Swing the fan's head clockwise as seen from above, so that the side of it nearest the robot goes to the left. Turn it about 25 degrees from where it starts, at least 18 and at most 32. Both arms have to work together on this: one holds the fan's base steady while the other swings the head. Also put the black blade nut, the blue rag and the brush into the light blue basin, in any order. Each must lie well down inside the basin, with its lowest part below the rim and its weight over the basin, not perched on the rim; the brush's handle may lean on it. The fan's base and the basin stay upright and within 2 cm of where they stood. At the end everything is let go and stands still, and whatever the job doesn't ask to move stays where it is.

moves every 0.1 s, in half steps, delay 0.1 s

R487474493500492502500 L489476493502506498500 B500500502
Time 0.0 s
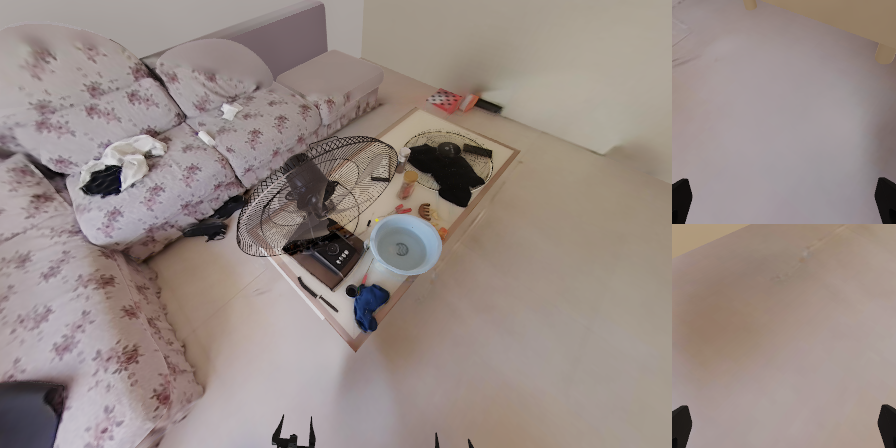C559 R589755183518551584598485489099e582733065 L453757196501555584599514490099e435733080

R475444490502484504500 L474454484502512498500
R462404486509476505500 L448418479506516499500
R460384480511472505500 L427406473506518499500
R458374478512470503493 L429398471508520499500
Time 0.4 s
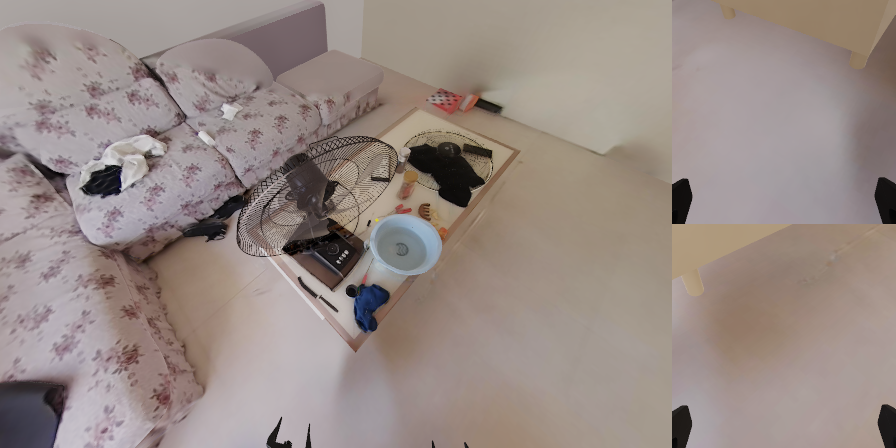C559 R583748182507554584599490499099e584733064 L453750194512555583598508481099e429732079

R454374476512470503493 L437396470508520499500
R456374476512470503493 L437398468508520499500
R454372478513470505500 L437400468508522499500
R458370482513472505495 L435404468506520501500
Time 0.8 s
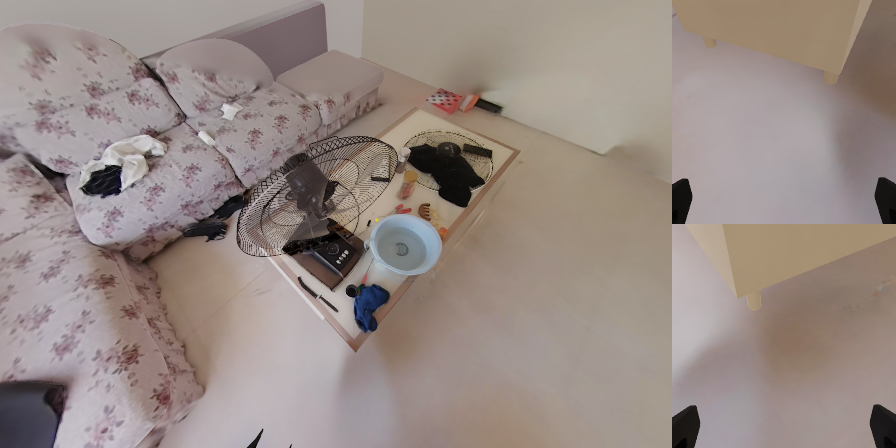C559 R571726175482551584597497523090e591730063 L441728188531549581593502463099e411724075

R458364486515472505500 L437406470506520501500
R460368482515472505495 L441406470506522499500
R460372480514472503500 L439410470504520502500
R462386482512476503500 L437412472504520502500
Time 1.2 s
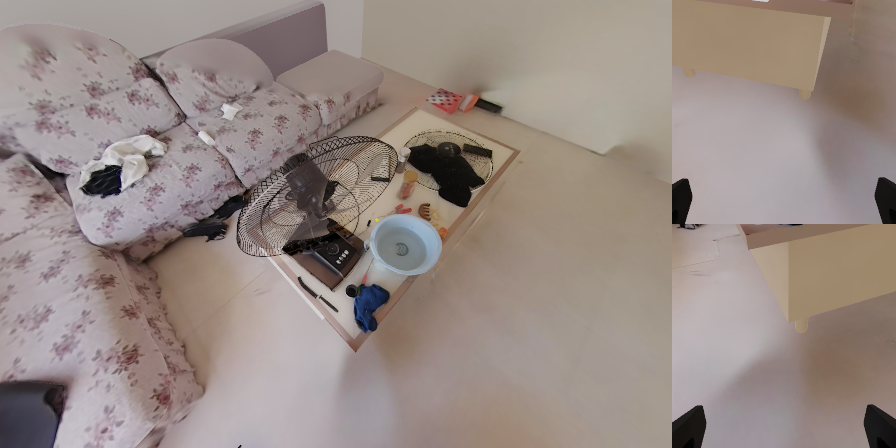C559 R561704171461546580590503543083e596727070 L431708183547543577585500447099e396713074

R464398485512478503500 L437416472502520500500
R477438490510486499500 L446448481500510502500
R493472495508496495500e531480509 L463476491498502504500
R498492496e532482499 L485494491496504500500
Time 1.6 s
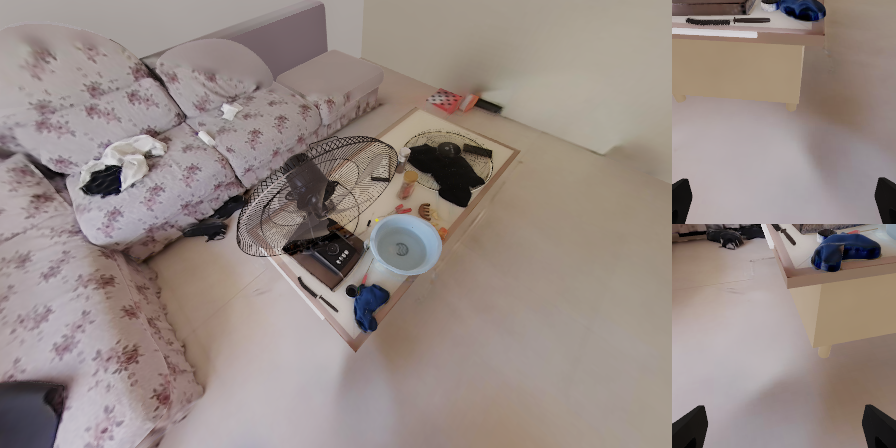C559 R555689169450540577585503553082e599724078 L421691178557539572578500438099e384700073

R497496494501496494500 L489496491
R493494495 L485492493498502504500
R493494495 L487492491498504502500
R496494496 L487494491
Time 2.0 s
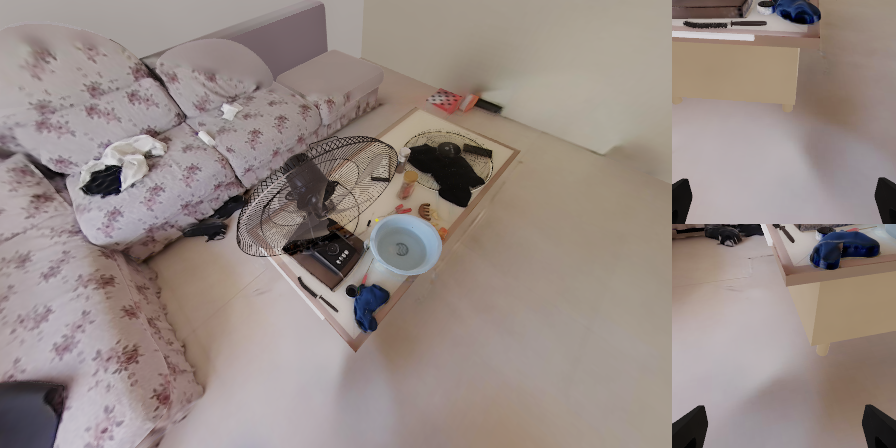C559 R556690169451541577585502553082e602722078 L420690177559539571577500436099e383698073

R498496498e520488498 L483494494498502504500
Re522486498 L489496493
L490500497
R498496500 L494502497
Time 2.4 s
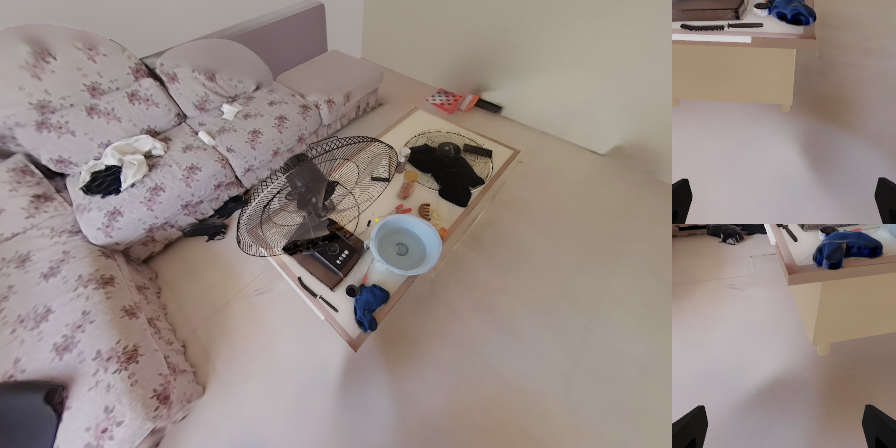C559 R555690168450542576584500554082e605721078 L419688177561539569575500434099e381696073

R498494500 L496502496
R498496502 L496502496
L496502496
L496500496
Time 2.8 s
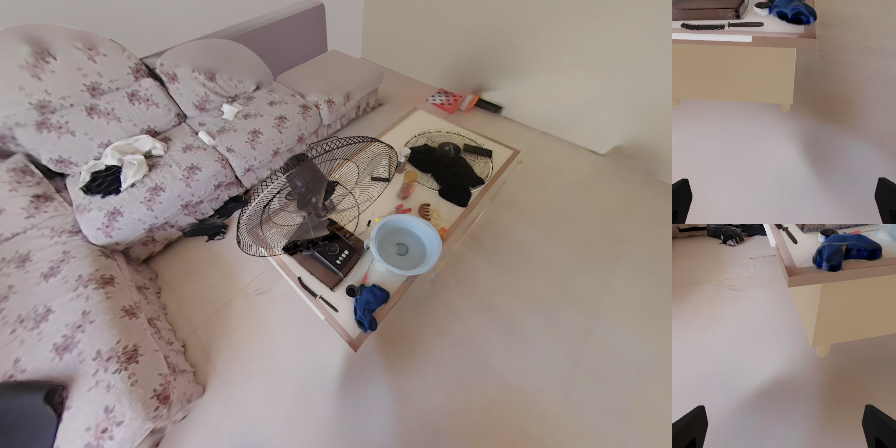C559 R555689168450541576584500554082e605721078 L419688177561539569575500434099e381696073

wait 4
B505499500
B510498500
B515498500
B519497500
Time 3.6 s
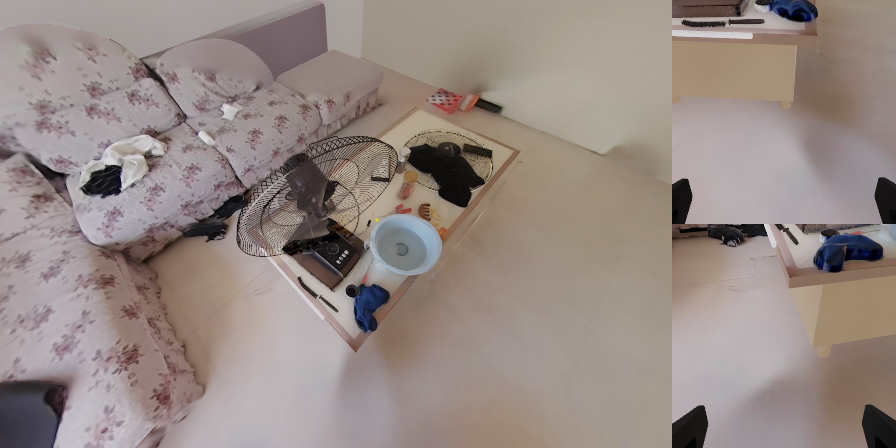C559 R555689169450541576584500555082e605721079 L418688177560540569575500434099e381695073

B520497500
B521496500
B520496500
B520496500
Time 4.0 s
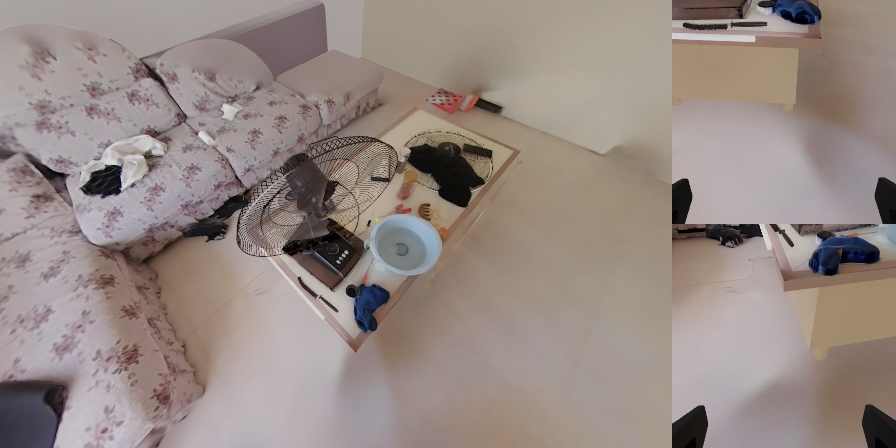C559 R556689173450541576584500555082e606721083 L419688181560540569575500434099e382695077

B520496500
B521496500
B521497500
B521497500
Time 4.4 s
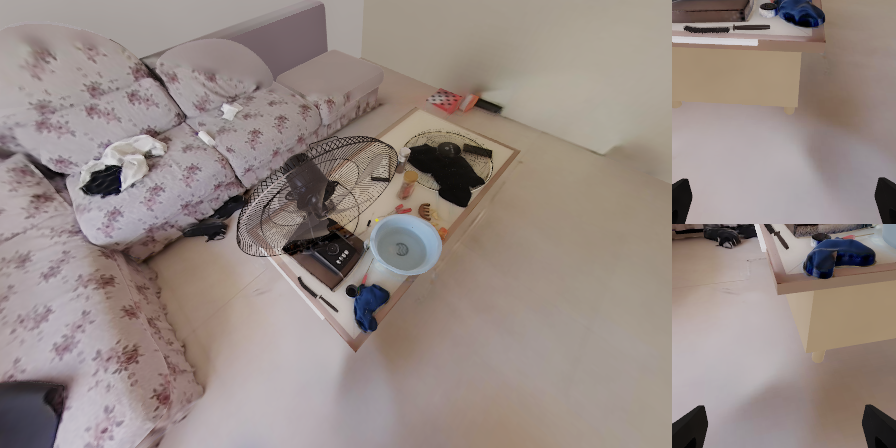C559 R557689178450541576584500555082e607721088 L421688186560540569575500434099e383695082

B521497500
B520496500
B520496500
B520496500
